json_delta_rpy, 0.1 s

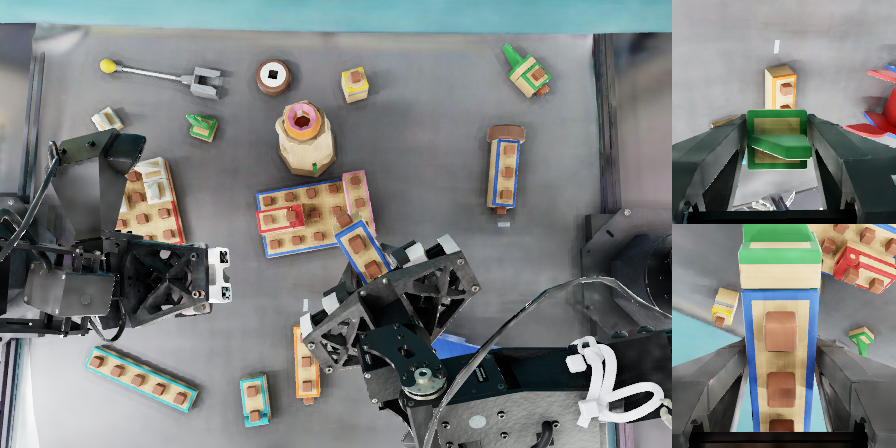R 8 -59 226, 47 11 -87, -50 85 -16, 31. L -14 111 225, 3 -38 -93, 11 -92 38, 30. Camera -13 -23 721, 12 0 -99, 2 -100 0

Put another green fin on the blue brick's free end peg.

{"right": {"position": {"x": 1.0, "y": -0.3, "z": -0.4}, "rotation": {"roll": -1.3, "pitch": -1.8, "yaw": 2.5}, "grip": 0.00}, "left": {"position": {"x": 10.3, "y": -9.3, "z": 0.5}, "rotation": {"roll": -0.6, "pitch": 2.5, "yaw": 2.3}, "grip": 0.00}}
